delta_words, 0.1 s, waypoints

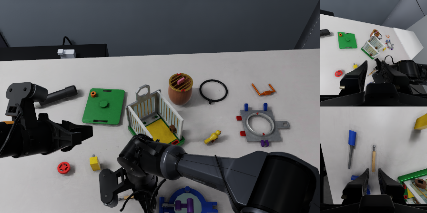R -40 690 238, 0 100 1, -20 -1 98, 25. L -164 482 288, 57 64 52, 82 -46 -34, 37. Camera 719, 0 81 59, 100 0 0

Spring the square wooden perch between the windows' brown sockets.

R right 1 down 14 near 1 tipaway 0 open 1 L left 1 tipaway 0 open 1
